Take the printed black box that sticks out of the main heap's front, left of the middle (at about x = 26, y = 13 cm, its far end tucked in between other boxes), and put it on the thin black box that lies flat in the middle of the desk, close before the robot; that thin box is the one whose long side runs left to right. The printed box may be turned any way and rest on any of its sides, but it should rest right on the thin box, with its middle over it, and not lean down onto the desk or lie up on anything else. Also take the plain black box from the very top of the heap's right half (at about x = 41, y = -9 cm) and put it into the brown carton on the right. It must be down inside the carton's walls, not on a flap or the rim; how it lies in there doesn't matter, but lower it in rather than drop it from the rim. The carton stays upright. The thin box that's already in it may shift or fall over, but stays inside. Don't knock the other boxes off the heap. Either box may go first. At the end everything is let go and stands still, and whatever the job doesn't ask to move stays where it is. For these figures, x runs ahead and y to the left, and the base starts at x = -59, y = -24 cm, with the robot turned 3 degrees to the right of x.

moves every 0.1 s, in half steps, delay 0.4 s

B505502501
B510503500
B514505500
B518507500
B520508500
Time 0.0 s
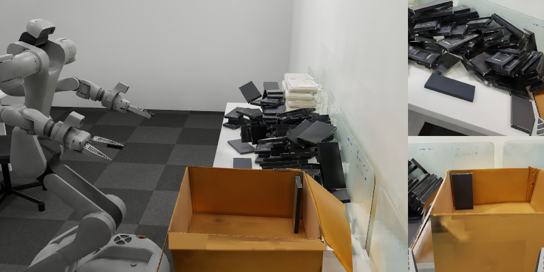C520 R421653630593534487486502401119e265613675 L441656760592537489500471404119e277612766 E500533

B521508500
B522508500
B522508500
B522509500
B522509500
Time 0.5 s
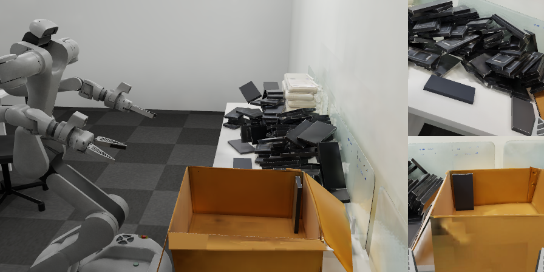C520 R426653631593534487486502401119e268614676 L445656761592537489500471404119e281612766 E500533

B522509500
B522509500
B522509500
B522509500
B522509500
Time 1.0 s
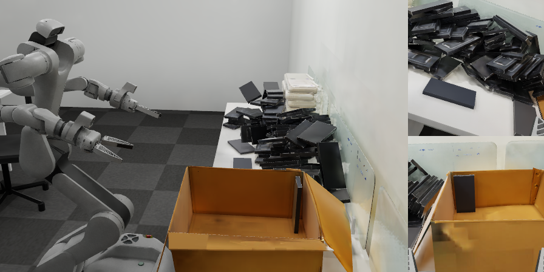C520 R432653631593534487486502401119e275614677 L451656762592537489500471404119e287613767 E500533

B522509500
B522509500
B521508500
B521508500
B521508500
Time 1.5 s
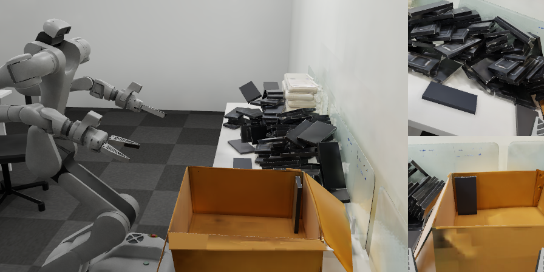C520 R438653633593534487486502401119e281614678 L458656763592537489500471404119e294613769 E500533

B522509500
B522509500
B522509500
B522509500
B522509500
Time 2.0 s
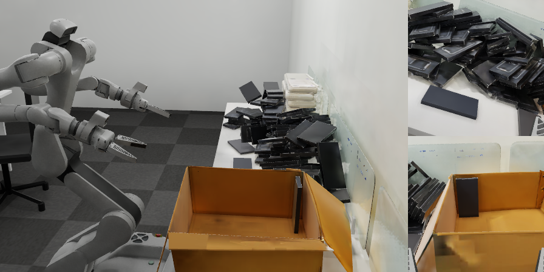C520 R445653634593534487486502401119e287614679 L464656764592537489500471404119e300613770 E500533

B522509500
B522509500
B522509500
B521508500
B521508500
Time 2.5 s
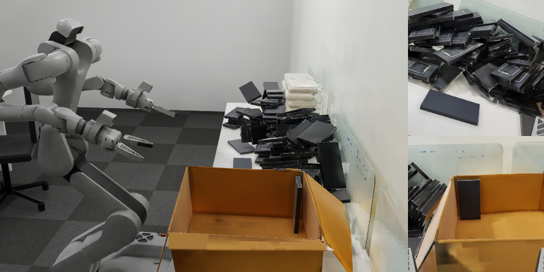C520 R451653635593534487486502401119e293614680 L470656765592537489500471404119e306613771 E500533

B521508500
B522509500
B522509500
B522509500
B522509500
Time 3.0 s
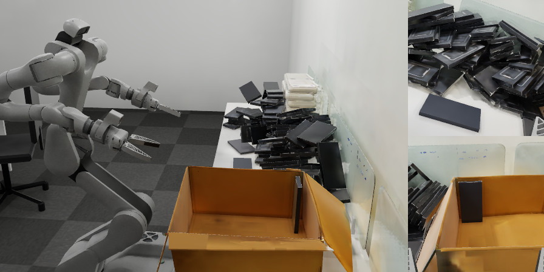C520 R456653636593534487486502401119e299614681 L476656766592537489500471404119e312613772 E500533

B522509500
B522509500
B522509500
B522509500
B521509500
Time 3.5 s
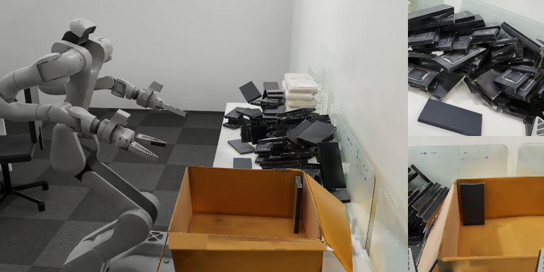C520 R463653637593534487486502401119e306614682 L483656767592537489500471404119e319613773 E500533

B521508500
B521508500
B522508500
B522509500
B522509500
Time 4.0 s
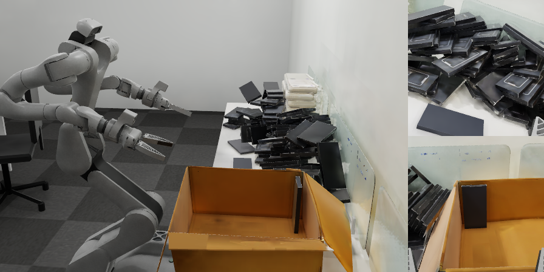C520 R470653638593534487486502401119e312614683 L489656768592537489500471404119e325613774 E500533

B522509500
B522509500
B522509500
B522509500
B521509500
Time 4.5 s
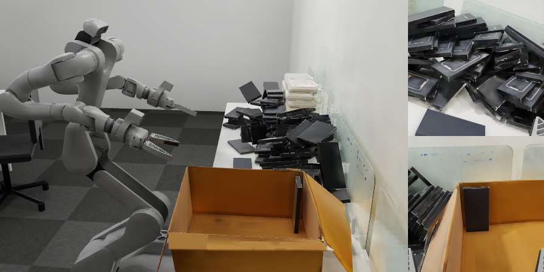C520 R476653639593534487486502401119e318614684 L495656769592537489500471404119e331613775 E500533

B521509500
B521508500
B522508500
B522508500
B522509500
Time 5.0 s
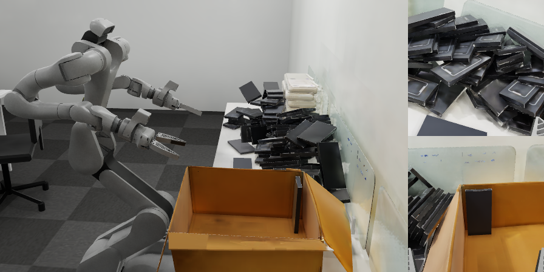C520 R482653640593534487486502401119e325614685 L501656770592537489500471404119e338613776 E500533

B522509500
B522509500
B522509500
B522509500
B522509500
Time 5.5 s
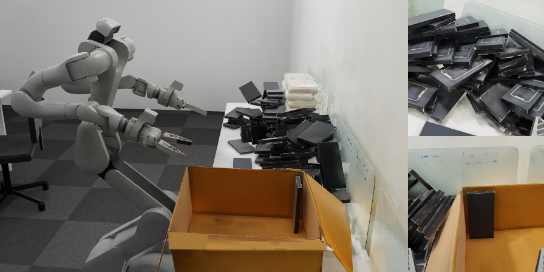C520 R488653641593534487486502401119e331614686 L508656771592537489500471404119e344613777 E500533

B522509500
B521509500
B521508500
B521508500
B522508500
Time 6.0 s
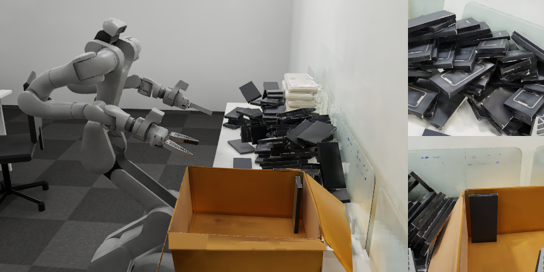C520 R494653642593534487486502401119e337614687 L513656772592537489500471404119e349613778 E500533

B522509500
B522509500
B522509500
B522509500
B522509500
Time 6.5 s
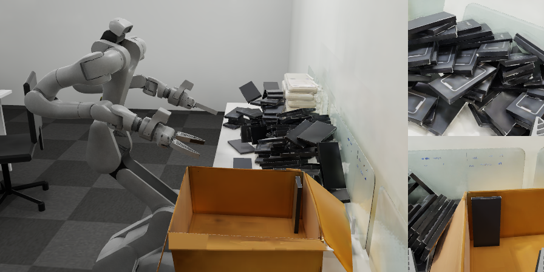C520 R501653643593534487486502401119e343614688 L520656773592537489500471404119e356613779 E500533

B522509500
B522509500
B521509500
B521508500
B521508500
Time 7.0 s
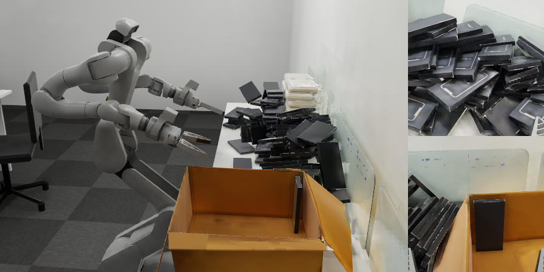C520 R507653644593534487486502401119e350614689 L527656775592537489500471404119e363613780 E500533

B522508500
B522509500
B522509500
B522509500
B522509500
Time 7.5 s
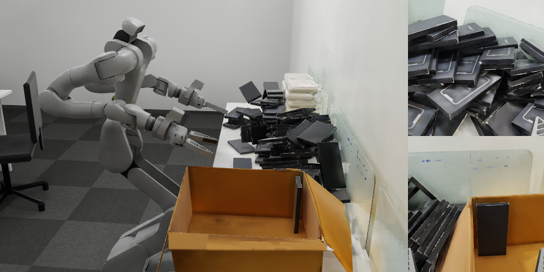C520 R513653645593534487486502401119e356614691 L533656776592537489500471404119e369613781 E500533

B522509500
B522509500
B522509500
B522509500
B521508500
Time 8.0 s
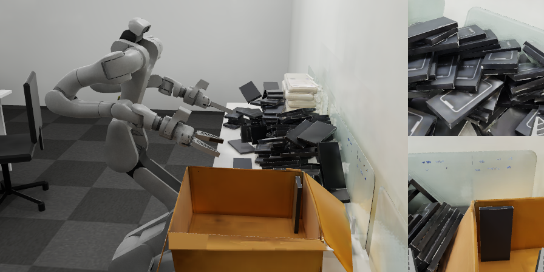C520 R520653646593534487486502401119e362614692 L539656777592537489500471404119e375613782 E500533

B521508500
B521508500
B522509500
B522509500
B522509500
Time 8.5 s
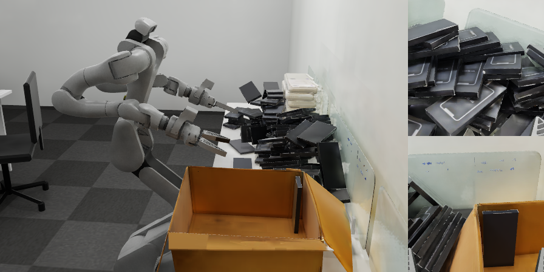C520 R525653647593534487486502401119e368614693 L545656778592537489500471404119e381613783 E500533

B522509500
B517507500
B512505500
B508504500
B505503500
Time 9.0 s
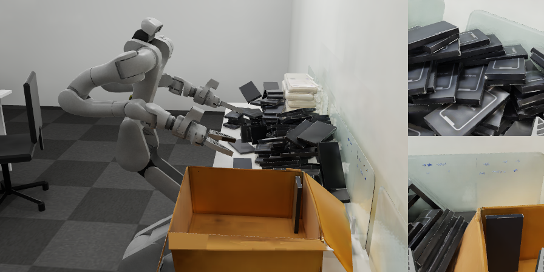C520 R532653648593534487486502401119e374614694 L552656779592537489500471404119e387613784 E500533

hold
hold
hold
L508518513502514498500
L516538526505528493500
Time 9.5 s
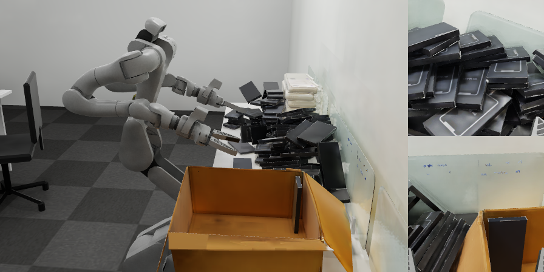C520 R535653649593534487486502401119e377614694 L554656779592537489500471404119e391613786 E500533

L524542524505534491500e539540605
L528538524505536491500e547534620
L528540522505538491500
L528540524505536491500
L528540524505536491500
L530540524505536491500
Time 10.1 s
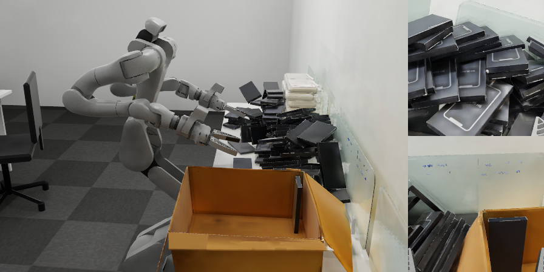C520 R535653649593534487486502401119e377614694 L557666786589535471479476405119e398619800 E500533

L536546521507534491500
L537546514507532491500
L529530505503522493500
L526522500503514495500
L523524490503512495500
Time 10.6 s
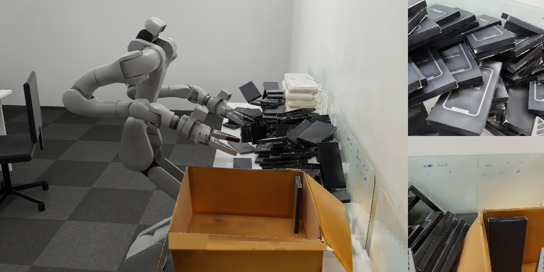C520 R535653649593534487486502401119e377614694 L563678792578532446449482416119e415627821 E500533

L521520491501510496500
L517514493501508496500
L513512494502506498500
L509510493502506498500
L507508493502506498500e521496515
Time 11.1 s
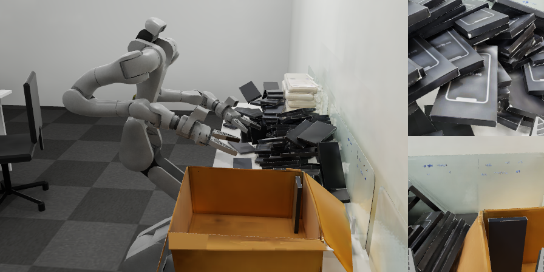C520 R535653649593534487486502401119e377614694 L569686792570531436437485424119e430631828 E500533

L505506495e519492517
L506506499500504498500
L506508497
L507504495500504498500
L503500493
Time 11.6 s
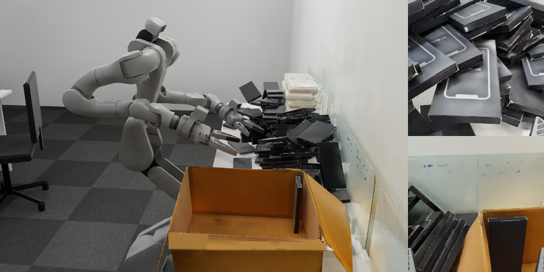C520 R535653649593534487486502401119e377614694 L571689791568531433434487426119e436633830 E500533

hold
L497500496
L497500496
L497500496
hold
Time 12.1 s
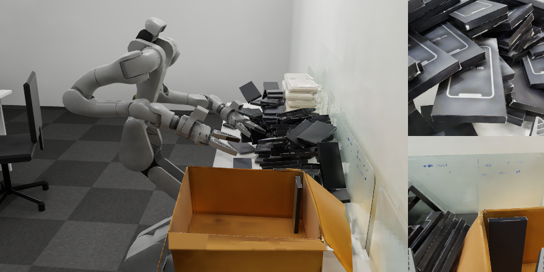C520 R535653649593534487486502401119e377614694 L573691791567530432433487427119e439633832 E500533

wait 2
L514512484498502500500
L528522471496504503500
L530516475
L527508481
L522508484e521502505
L520508487e519500505
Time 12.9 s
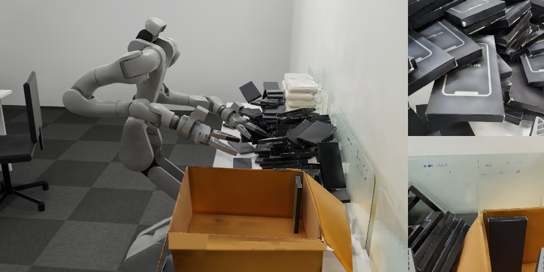C520 R535653649593534487486502401119e377614694 L575693787565530430431486429119e441634831 E500533

L514500496
L512498496
L511500494
L511502494
L510504496
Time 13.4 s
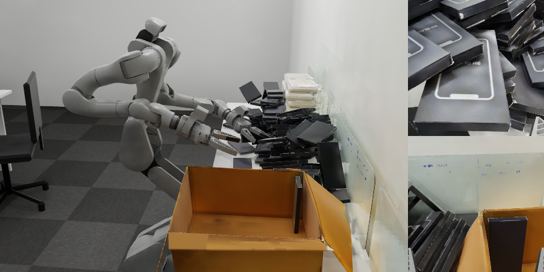C520 R535653649593534487486502401119e377614694 L579696783565530430430486430119e447636831 E500533

L510504496
L509502494
L509502494
L506502499500500500495
L502502502500500500495
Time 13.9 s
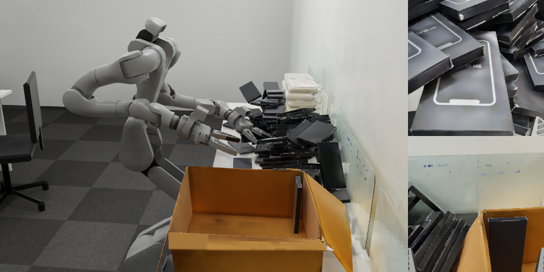C520 R535653649593534487486502401119e377614694 L581696781565530430430486430119e448636831 E500533

L500502502500500500490
L500500500500500500490
L500500500500500500490
L500500498500500500490
L500498498500500500495
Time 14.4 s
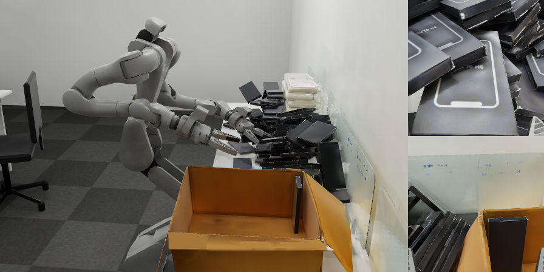C520 R535653649593534487486502401119e377614694 L582697781565530430430486430110e449637831 E500533

L500498500500500500490
L500500500500500500495
L500500500500500500495
L500500500500500500495
L500500502500500500505
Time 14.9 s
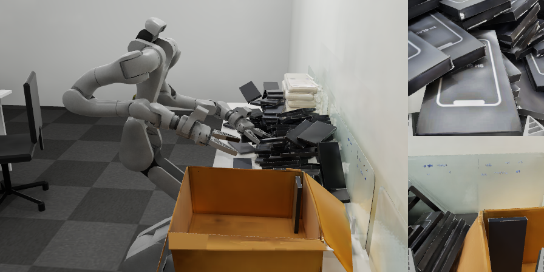C520 R535653649593534487486502401119e377614694 L582697780565530430430486430104e449637831 E500533

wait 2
L484506515
L466512530
L455514536
L453516534
L442516530
L433514525
